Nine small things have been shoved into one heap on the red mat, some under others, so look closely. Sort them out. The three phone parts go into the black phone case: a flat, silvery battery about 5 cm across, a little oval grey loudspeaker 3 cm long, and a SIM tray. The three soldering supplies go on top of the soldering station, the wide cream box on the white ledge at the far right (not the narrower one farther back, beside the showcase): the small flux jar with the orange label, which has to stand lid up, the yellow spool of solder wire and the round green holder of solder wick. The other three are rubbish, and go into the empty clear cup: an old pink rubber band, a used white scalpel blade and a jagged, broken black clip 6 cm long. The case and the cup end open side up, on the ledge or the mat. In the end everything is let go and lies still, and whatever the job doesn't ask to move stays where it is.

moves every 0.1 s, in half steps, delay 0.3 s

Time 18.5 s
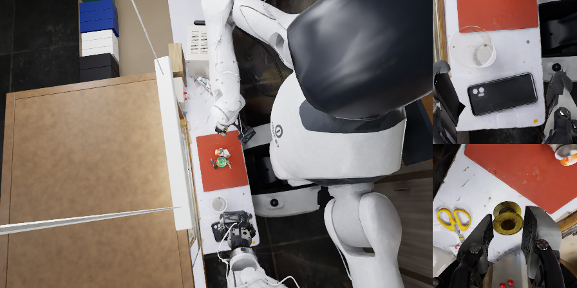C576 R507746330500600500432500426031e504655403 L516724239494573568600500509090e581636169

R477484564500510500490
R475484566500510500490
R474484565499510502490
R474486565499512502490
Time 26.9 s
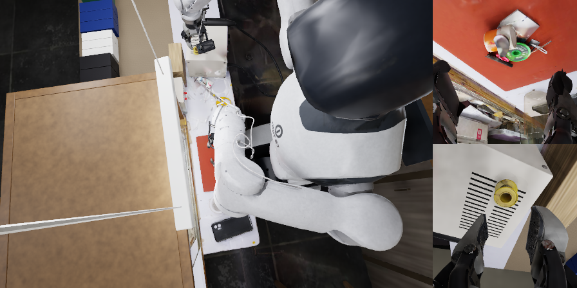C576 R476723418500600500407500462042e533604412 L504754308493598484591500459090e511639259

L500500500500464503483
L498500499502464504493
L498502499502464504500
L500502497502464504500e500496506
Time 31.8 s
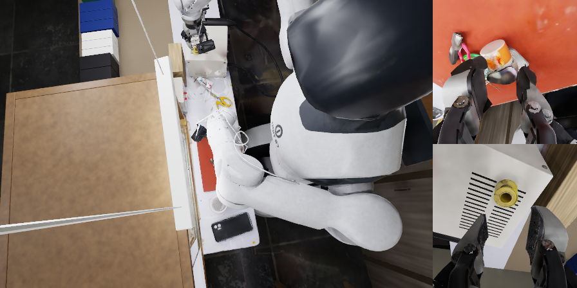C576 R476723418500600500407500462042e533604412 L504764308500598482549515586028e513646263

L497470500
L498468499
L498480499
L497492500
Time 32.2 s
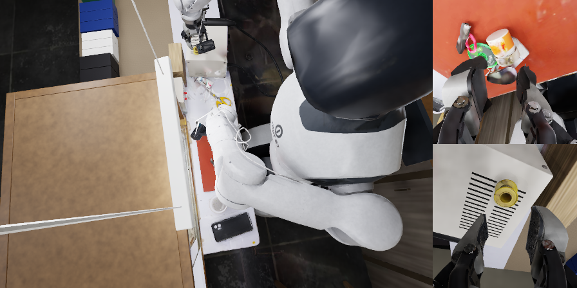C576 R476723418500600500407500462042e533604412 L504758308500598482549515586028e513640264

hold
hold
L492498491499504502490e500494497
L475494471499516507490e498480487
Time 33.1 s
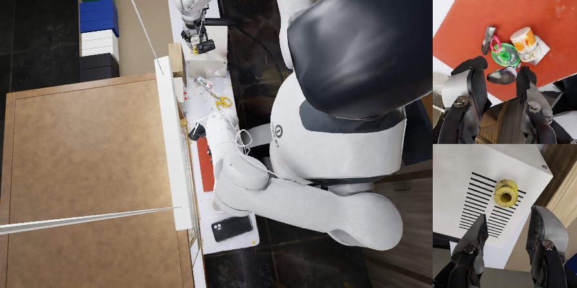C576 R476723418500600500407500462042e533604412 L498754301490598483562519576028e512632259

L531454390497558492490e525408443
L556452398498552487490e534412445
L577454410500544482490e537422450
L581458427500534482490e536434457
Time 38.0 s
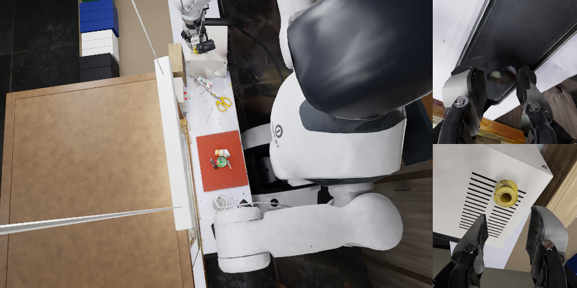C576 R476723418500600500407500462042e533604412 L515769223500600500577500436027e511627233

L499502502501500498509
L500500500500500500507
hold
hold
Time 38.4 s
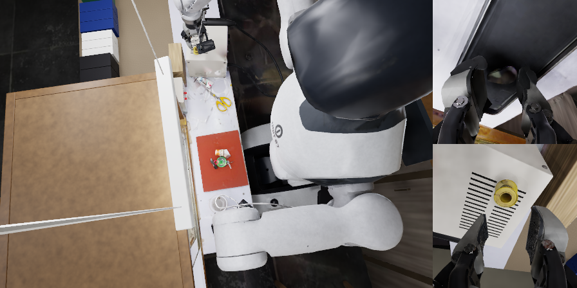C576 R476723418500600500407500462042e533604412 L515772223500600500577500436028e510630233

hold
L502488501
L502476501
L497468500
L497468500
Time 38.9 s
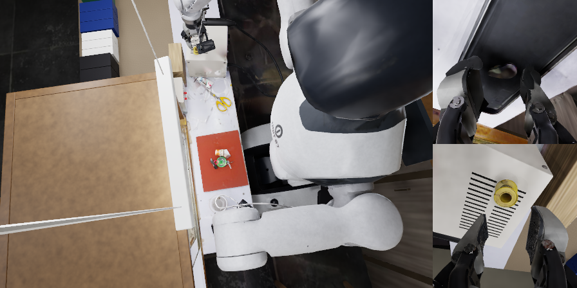C576 R476723418500600500407500462042e533604412 L515772223500600500577500436036e510630233

L497468500
L498470499
L498470499
L498476499
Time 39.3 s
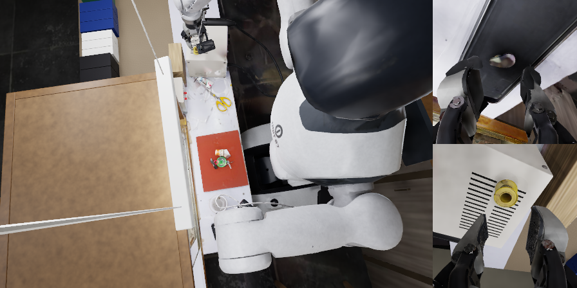C576 R476723418500600500407500462042e533604412 L516767223500600500577500436036e511624234

L498488499
L498496499
hold
hold
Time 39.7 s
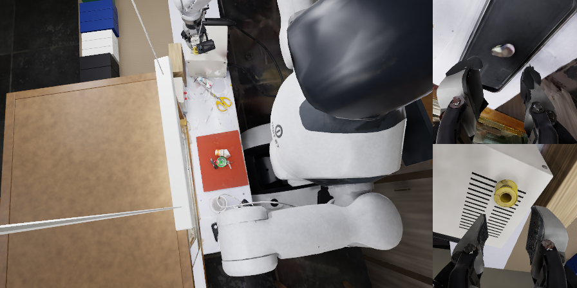C576 R476723418500600500407500462042e533604412 L515762224500600500577500436036e512620234

R508504472502492501500
R514508446505486504500
R516508429503482503500
R516508429503480503500e486478473
R516510429505482504500e483480470
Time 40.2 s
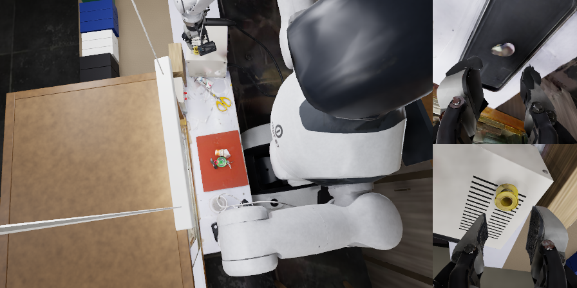C576 R477723415500600502409500459042e533603411 L515762223500600500577500436036e512619234

R523512433506482502500
R520512430504480501500
R519512432504482501500
R517512431503482503500
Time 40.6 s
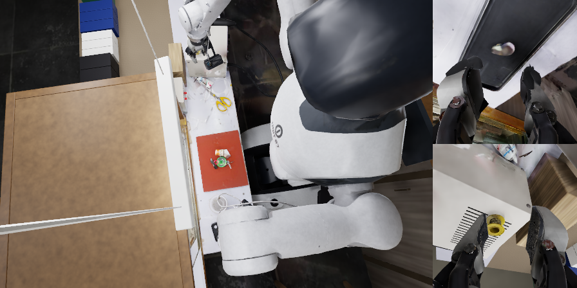C576 R480725401496600505414499448042e531600408 L515762223500600500577500436036e512619234

R520514430503480503500
R520514430503480503500
R520516430504482501500
R519518432503482503500
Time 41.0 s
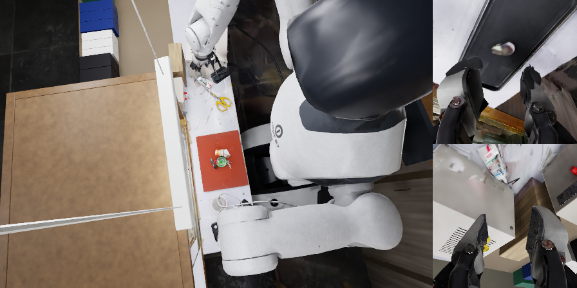C576 R484727388493599508422500438042e528600405 L515762223500600500577500436036e512619234

R520520430503480503500
R523522433503480503500
R520524433502480504500
R522526434502482504500
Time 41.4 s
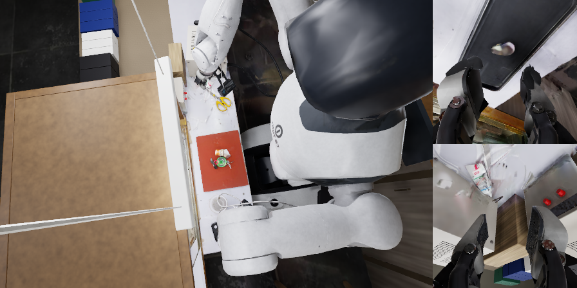C576 R486730376490599509429499429042e523601401 L515762223500600500577500436036e512619234

R522528434503482503500
R522530434502480501500
R522530434500480503500
R522528437502482504500
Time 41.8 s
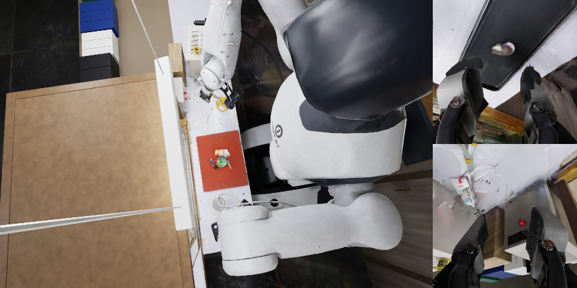C576 R490735361484598510440499420042e512605393 L515762223500600500577500436036e512619234

R522528437503482503500e455542454
R522530434503482503500e458546451
R520530433502482504500
R519530435502480504500
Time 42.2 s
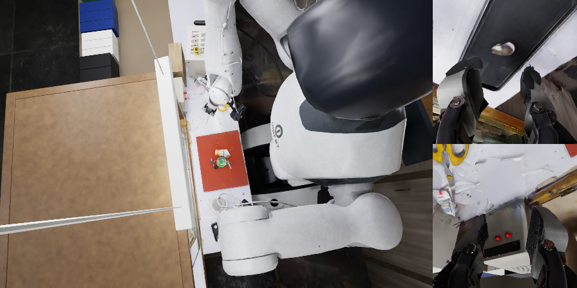C576 R493740349480597509451498413042e503611383 L515762223500600500577500436036e512619234

R519528435502482504500
R519528435502482504500
R519528435502482504500e480548443
R518528436502482504500e484550447
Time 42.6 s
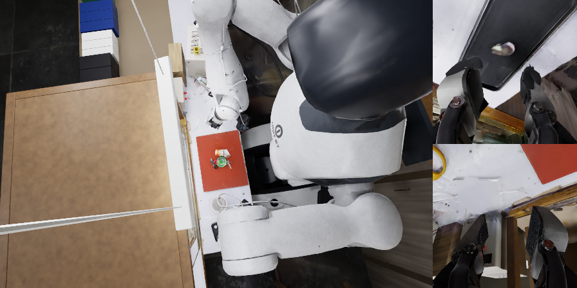C576 R496746336475596508463499407042e495620371 L515762223500600500577500436036e512619234

R520530436502482501500
R512518461502490501500
R510514467500490503500
R508516462502488504500
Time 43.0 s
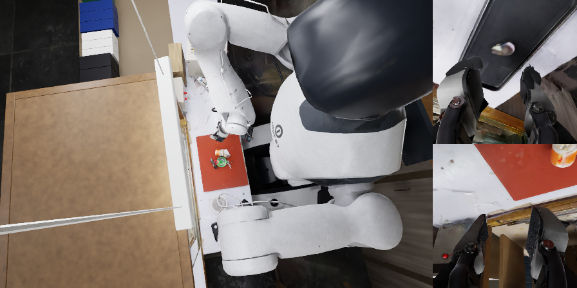C576 R499751323471595506475499403042e492628359 L515762223500600500577500436036e512619234

R511518459500488503500
R507510477
R504508480502496501500
R503508479502494501500
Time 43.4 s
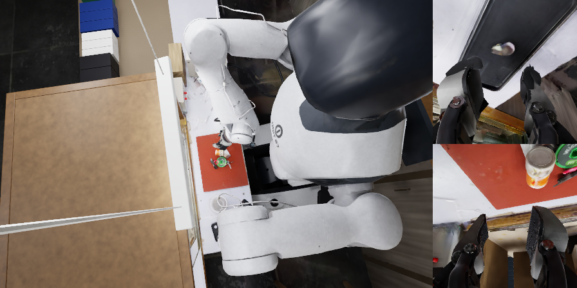C576 R502755316468595505483499401042e491633351 L515762223500600500577500436036e512619234

R505508478502494501500e499520489
R504506483e498518493
R504506483499496502500
R503506487
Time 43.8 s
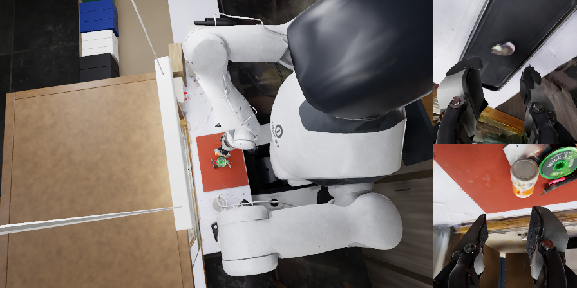C576 R503756312467594504487500401042e491636347 L515762223500600500577500436036e512619234

R503506487500496500500
R503506487
R502504488500498503500
R501502493
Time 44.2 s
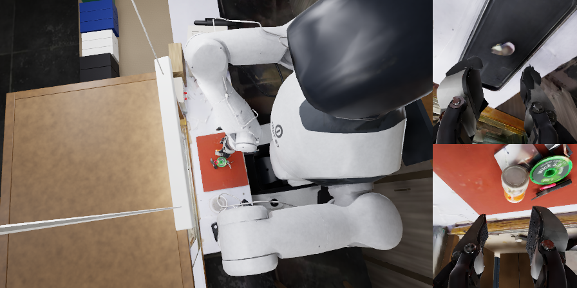C576 R503758309467594504490500401042e491638345 L515762223500600500577500436036e512619234

hold
hold
hold
hold
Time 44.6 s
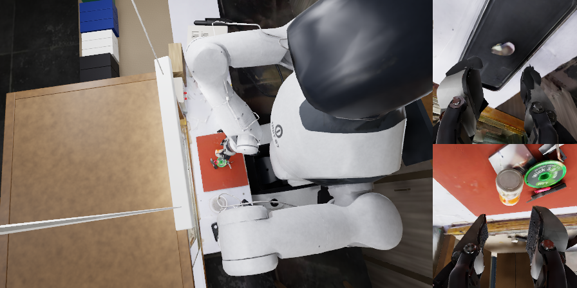C576 R504758307466594504491500400042e492640343 L515762223500600500577500436036e512619234

R498518499
R498536499
R500544503
R502546504
R500538503
R500528503
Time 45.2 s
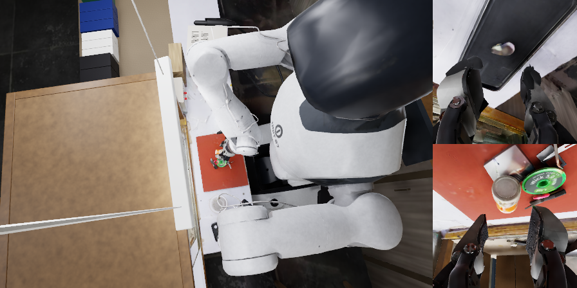C576 R503761307465594503491500400042e492642342 L515762223500600500577500436036e512619234

R500514503501498498460e499516507
R500506503501498498460e498508509
R500502503498500499470
R500502503500500500470
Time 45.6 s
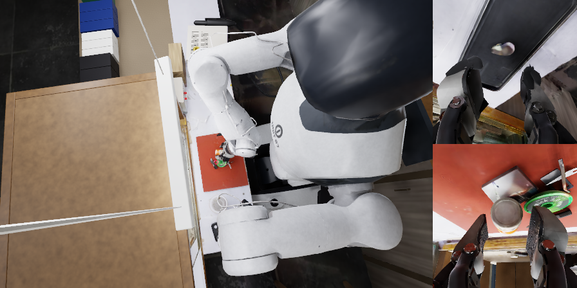C576 R503769307465594503491500400037e492648341 L515762223500600500577500436036e512619234

R500502503500502500470
R500478503
R502454501
R497438497
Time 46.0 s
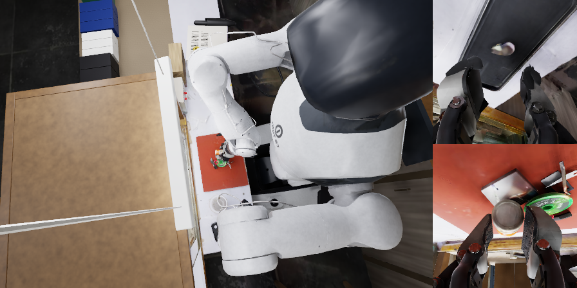C576 R503769307466594503492500400031e492649342 L515762223500600500577500436036e512619234

R494438498
R494462498
R494484498e498494512
Re497504510
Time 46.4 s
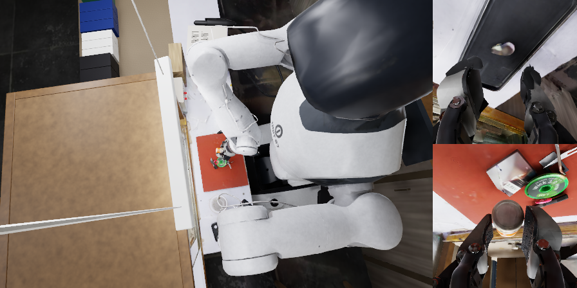C576 R504761307466594504491501400031e491643344 L515762223500600500577500436036e512619234

hold
hold
hold
hold
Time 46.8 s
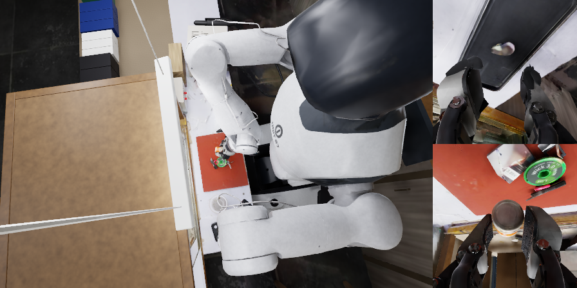C576 R503758307466594504490500400031e491640346 L515762223500600500577500436036e512619234

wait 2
R498492524492512494490
R494484550483524486490
R488480566480530486490
R488480566480530486490
R491480566480530483490e519480632
R488478566480532486490e531482637
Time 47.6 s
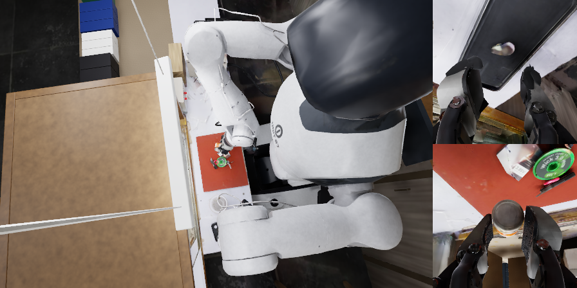C576 R503756313472596499480493402031e490638358 L515762223500600500577500436036e512619234

R491480566480532486490
R492480564479532485490
R488478566479532485490
R487478565480532486490
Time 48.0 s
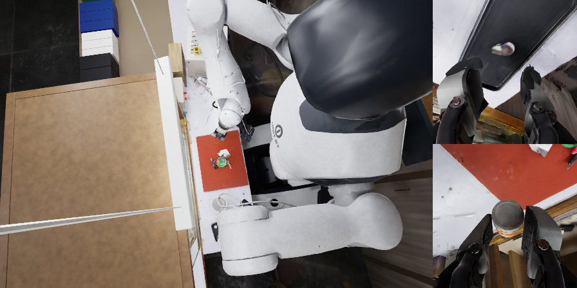C576 R501752325482598489459483410031e495633383 L515762223500600500577500436036e512619234

R487478565480532486490
R488478563480532486490e611512607
R487478565480532486490e622526601
R485478561478532486490
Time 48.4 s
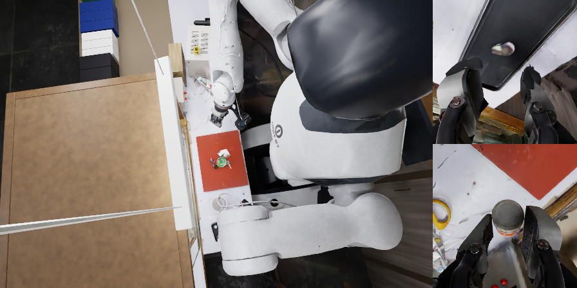C576 R500748336489597479441477423031e507629404 L515762223500600500577500436036e512619234

R482478561478534486490
R481478560479534487490
R478476563481532489490
R480476570482530487490
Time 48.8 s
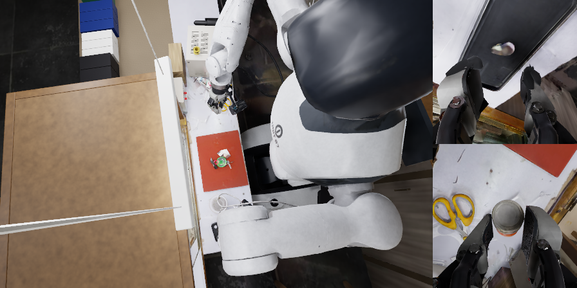C576 R500743351496594465422475443031e531632424 L515762223500600500577500436036e512619234

R482480574483530486490
R485482574483532486490
R486480572483532486490
R486480572483530486490e499468486
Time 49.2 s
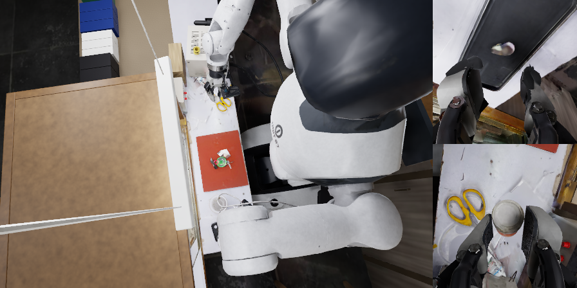C576 R497739362496587451409477466032e540624426 L515762223500600500577500436036e512619234

R487482571483530486490e495476488
R492486572485530484490
R496486570483530483490
R494484569482532484490
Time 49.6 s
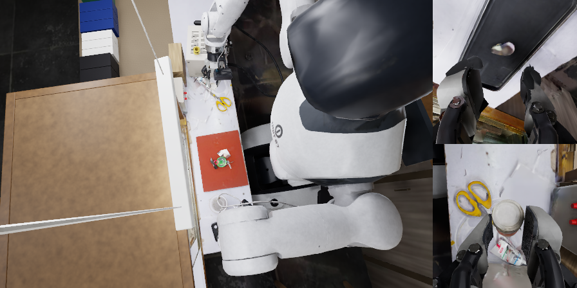C576 R495734372494580441402483487032e541618424 L515762223500600500577500436036e512619234

R495484567481532489490
R498486567481530492490e493502499
R501486569482532500490e496502499
R506488573485532505490
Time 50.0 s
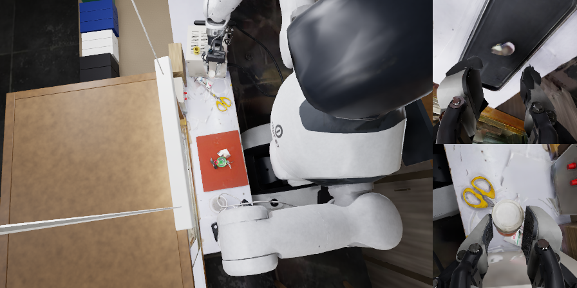C576 R494730387489571431401496512032e541617423 L515762223500600500577500436036e512619234

R511488573484532507490
R510486569481534510490
R512490563482534509490
R513494559482532509490e498524509
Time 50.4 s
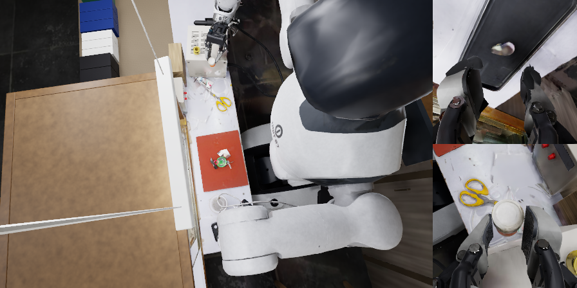C576 R494726399472560425406499534031e542618424 L515762223500600500577500436036e512619234

R507498535490518505490e492516503
R512506532490518502490
R507498535486524507490
R509504529492518503490
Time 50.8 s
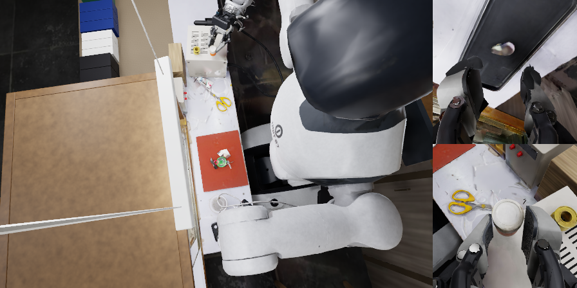C576 R495724410452547426416498554031e543623426 L515762223500600500577500436036e512619234

R504512517499506502490
R500516513
R499516510e490520502
R499512507e489516501
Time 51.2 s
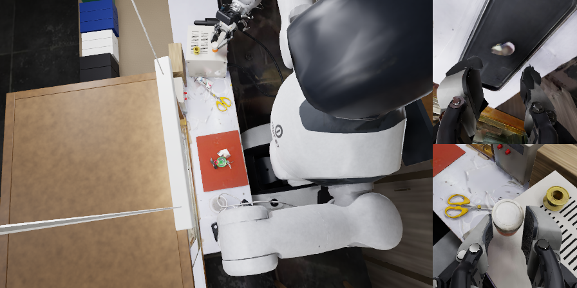C576 R497724415442541429423501564031e544626427 L515762223500600500577500436036e512619234

R502514507
R502512507
R501512508
R501510508
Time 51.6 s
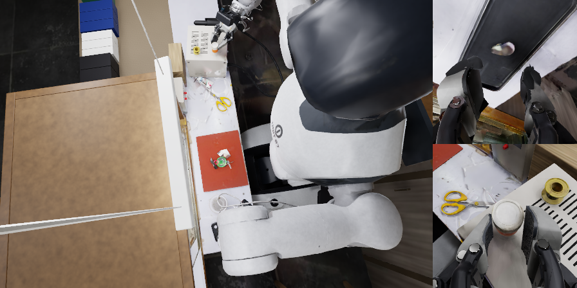C576 R497727417442541430423500564031e543629428 L515762223500600500577500436036e512619234

R499506504499500502514
R499500502499500502513
R500500500500500500511
R500498503
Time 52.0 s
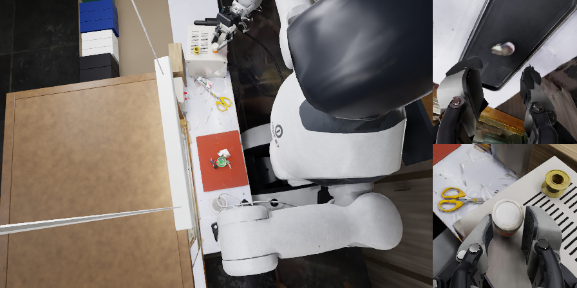C576 R497730418442541430423500564031e543632429 L515762223500600500577500436036e512619234

R500498503
hold
hold
hold
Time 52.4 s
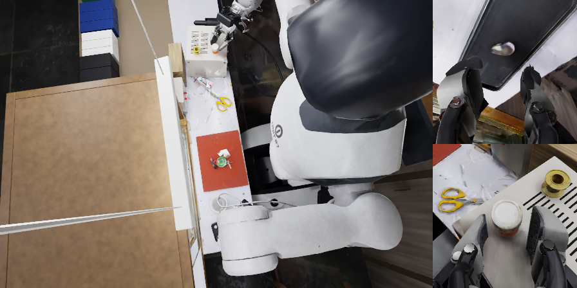C576 R497730418442541430423500564043e543633429 L515762223500600500577500436036e512619234

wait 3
R500458500
R500416500
R500414484504496501513
R503434466506490502513
R503466453509480508508
R505492451517472511500
R501510443518468513500
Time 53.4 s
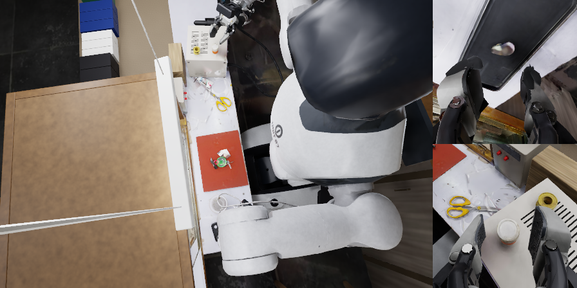C576 R497716416443542429422499562052e541620424 L515762223500600500577500436036e512619234

R499516439515468513500
R500520435515468513500
R500522435517468511500
R502520433517468511500
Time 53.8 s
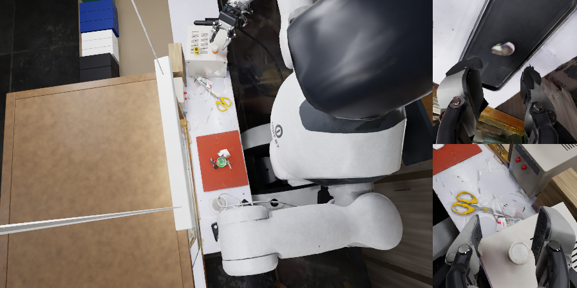C576 R498715406455547424411486544056e539614421 L515762223500600500577500436036e512619234

R502520433515468513500
R502522433515468513500
R502522433517468511500e472490481
R503520432517468511500e467488477
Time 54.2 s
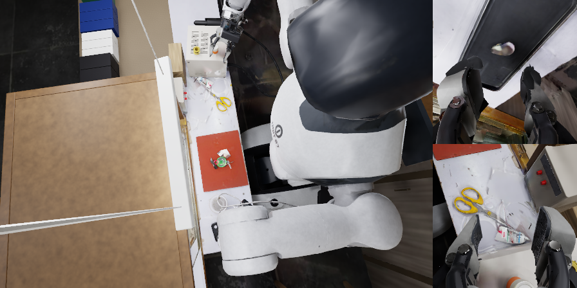C576 R499720394469554421405474520056e537612419 L515762223500600500577500436036e512619234

R507522433517466511500
R507522433517466511500
R505522433517468511500
R503522432514468512500
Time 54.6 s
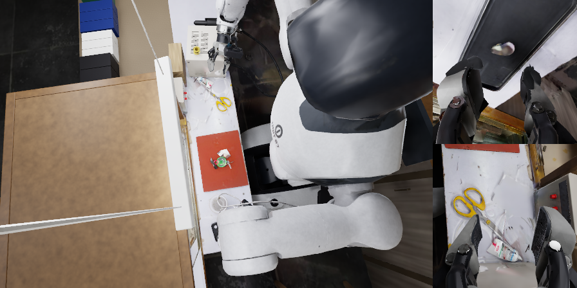C576 R500725381482562423406465494056e533610416 L515762223500600500577500436036e512619234

R503522432514468512500
R503520432517468511500e455494464
R506520431517466511500e450492457
R510524433517464511500
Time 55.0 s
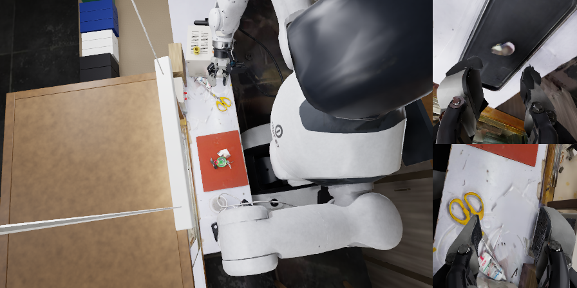C576 R501730369494570429414460468056e528609413 L515762223500600500577500436036e512619234

R509524431515466510500
R509522431515468510500
R507522433517466511500
R510522433517466511500
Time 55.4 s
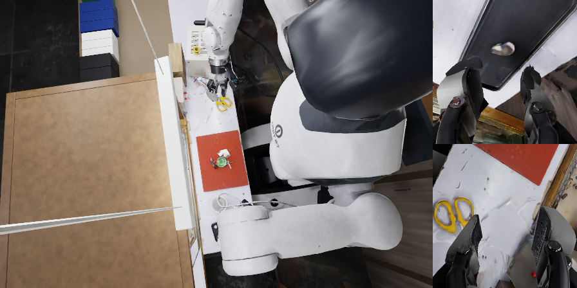C576 R501735356503579439428459444056e519609405 L515762223500600500577500436036e512619234

R509522431515466510500
R510524433516466509500
R509524434517466511500
R510522433517466511500
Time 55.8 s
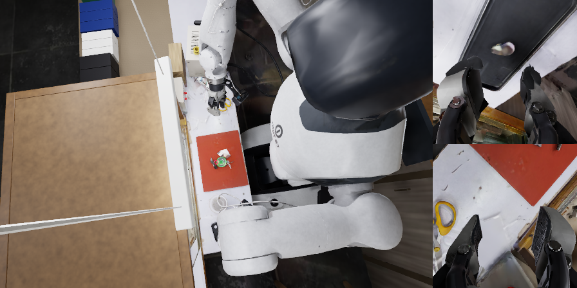C576 R502740344509587451447463424056e510610395 L515762223500600500577500436036e512619234

R510522433516466509500
R507524433515466510500
R505524433517468511500
R506524434517468511500
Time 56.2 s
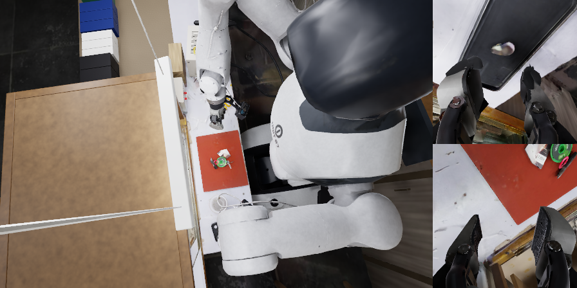C576 R503745331512593466469470410056e501612380 L515762223500600500577500436036e512619234

R503524432515466513500e485524419
R505524433517466511500e489528420
R507522430515468510500
R505522436514470512500
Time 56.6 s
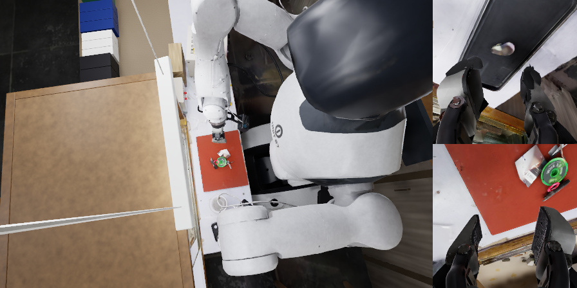C576 R503750319510598481493481402056e497615361 L515762223500600500577500436036e512619234

R504518446511474509500
R504514456510480506500
R501508474505488504500
R503506479503490503500e497518492
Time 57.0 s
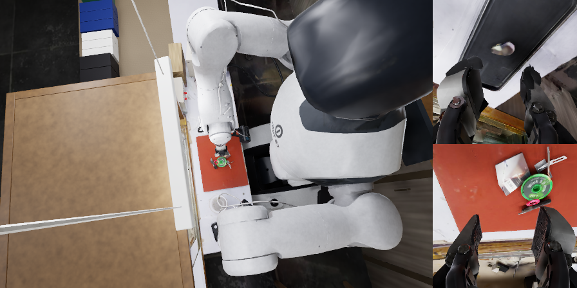C576 R504755307505600494516493402056e496620345 L515762223500600500577500436036e512619234

R501508480505490504500e494522495
R504506474503492503500
R501506480503492503500
R501504483503492503500
